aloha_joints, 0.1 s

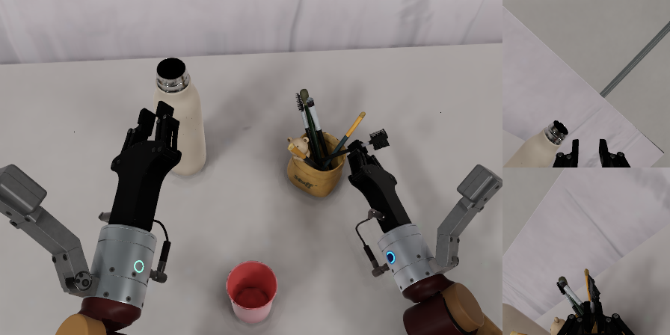R joints 24 23 -44 -70 81 -23 4, 620 -133 96, 97 24 4, 20 -66 -72, 5. L joints -10 26 23 -109 -67 -7 17, 570 129 267, 97 -22 12, -25 -71 66, 24. Camera 168 60 782, 53 -5 -85, -9 -100 0
[-0.173, 0.452, 0.393, -1.908, -1.169, -0.114, 0.305, 0.35, 0.425, 0.401, -0.767, -1.227, 1.412, -0.410, 0.070, 0.07]

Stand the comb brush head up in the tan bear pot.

[-0.173, 0.452, 0.393, -1.908, -1.169, -0.114, 0.305, 0.35, 0.472, 0.479, -0.801, -1.330, 1.355, -0.297, -0.058, 0.00]
